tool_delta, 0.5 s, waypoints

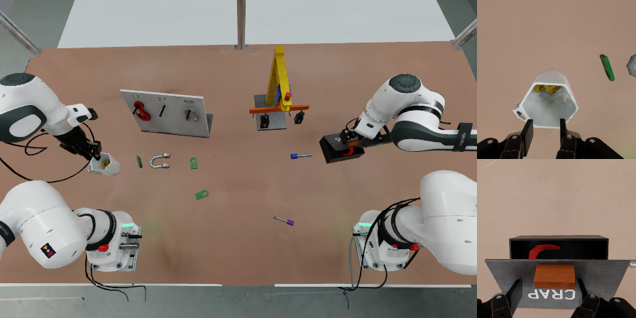R 463 826 398, 5 100 0, -98 4 -19, 68. L -572 782 307, -1 98 -22, 100 0 -5, 35. Camera 935, -1 93 36, 100 1 0

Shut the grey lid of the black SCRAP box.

R522510540495499500501 L500500500500500500501
